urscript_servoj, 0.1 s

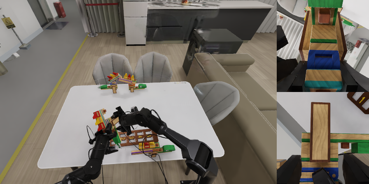R joints 51 104 -104 13 51 100, 291 128 291, 30 65 -70, -69 -36 -63, 51. L joints -57 54 -32 87 53 50, 274 182 283, 97 -6 -23, -5 90 -42, 31. Camera -68 23 907, 69 -3 -72, -5 -100 0
servoj([0.8930, 1.8187, -1.8225, 0.2205, 0.8830, 1.7467]) # right
rq_move(94) # right
servoj([-1.0033, 0.9511, -0.5527, 1.5220, 0.9207, 0.8804]) # left
rq_move(156) # left

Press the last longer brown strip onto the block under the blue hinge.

servoj([0.8905, 1.8150, -1.8209, 0.2151, 0.8769, 1.7571]) # right
rq_move(91) # right
rq_move(255) # left
